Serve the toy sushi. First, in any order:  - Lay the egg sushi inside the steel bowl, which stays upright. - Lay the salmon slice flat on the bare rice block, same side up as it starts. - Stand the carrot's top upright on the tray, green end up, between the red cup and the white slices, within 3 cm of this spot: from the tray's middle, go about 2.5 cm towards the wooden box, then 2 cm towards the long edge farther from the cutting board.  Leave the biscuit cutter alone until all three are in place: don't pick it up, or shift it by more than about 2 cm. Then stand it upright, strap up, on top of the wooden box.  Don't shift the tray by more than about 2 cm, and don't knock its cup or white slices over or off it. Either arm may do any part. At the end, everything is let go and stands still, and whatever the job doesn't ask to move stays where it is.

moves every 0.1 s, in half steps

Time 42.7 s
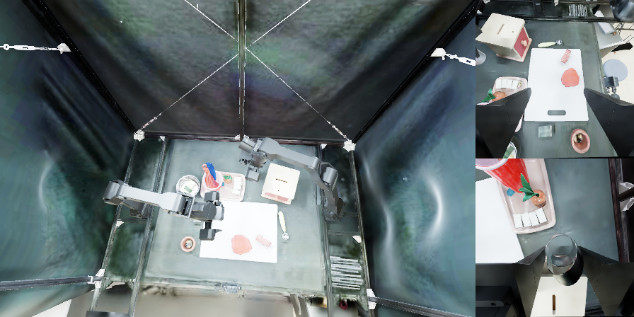C566 R516777358484599506532500595046 L481757295557582495492500400085

hold
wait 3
R507494497
R532486488500504500490
R564476476500506500490
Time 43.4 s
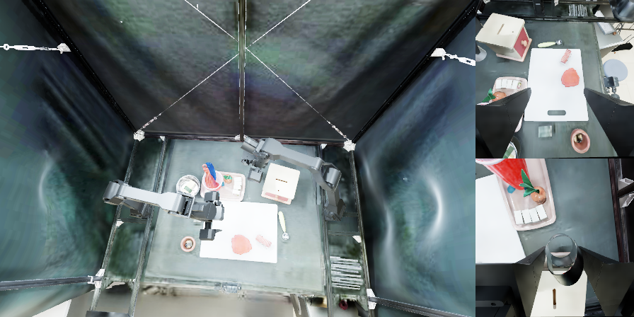C566 R521776357484599506533500594046 L481757295557582495492500400085

R590472467500508500490
R603476457500508500490
R608488452500510500490
R600496454500508500490
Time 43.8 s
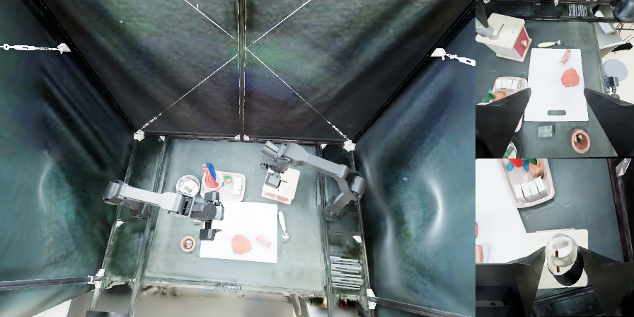C566 R541771348484599507539500592046 L481757295557582495492500400085

R582502462500506500490
R551504477
R520504491
hold
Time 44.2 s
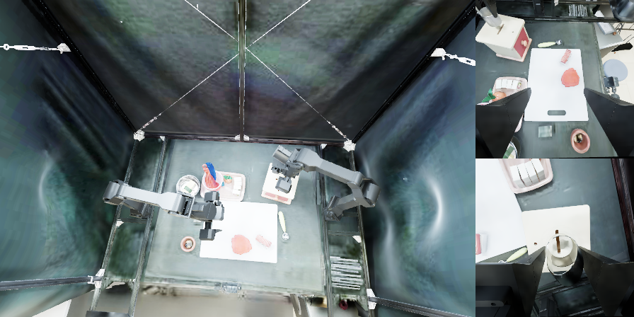C566 R550771344484598507541500591046 L481757295557582495492500400085

hold
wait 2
R500512500
R498522501
R498530501
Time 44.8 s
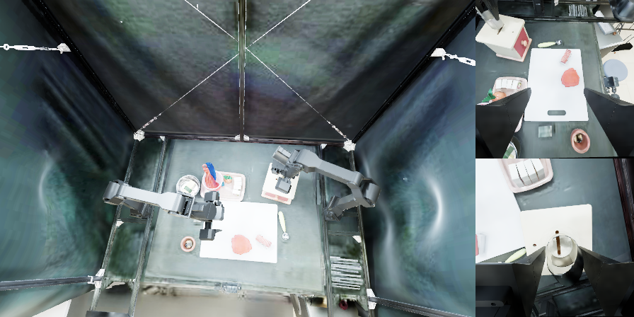C566 R550774344484598507541500591046 L481757295557582495492500400085

R498522501
R500516500
R502510499500502500490
R500506500500502500521
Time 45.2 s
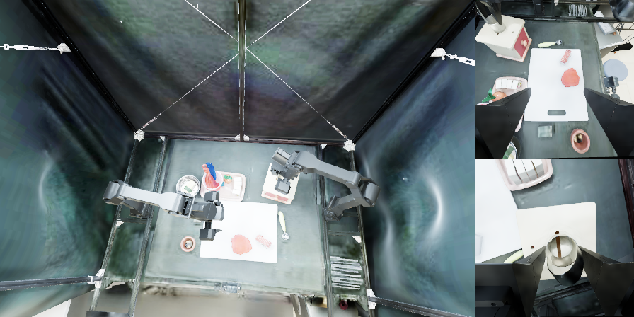C566 R550777344484598507542500591046 L481757295557582495492500400085

R500502500500500500521
R499500498500500500520
hold
hold
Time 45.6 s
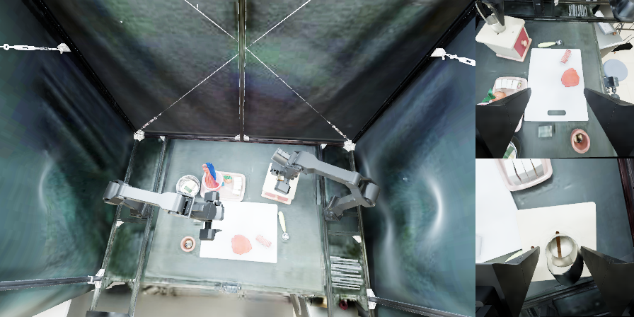C566 R549777344484598508542500591066 L481757295557582495492500400085

hold
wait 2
R501480497
R500456496
R497432484501496506507
